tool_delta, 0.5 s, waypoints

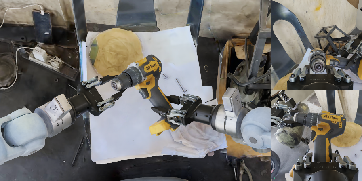R 65 1135 253, -80 51 31, 56 45 70, 50. L -42 1068 293, 70 50 52, 55 10 -83, 41. Camera 1291, 0 97 25, 100 0 0

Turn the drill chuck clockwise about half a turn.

R497500500500499499457 L505501501500501378459
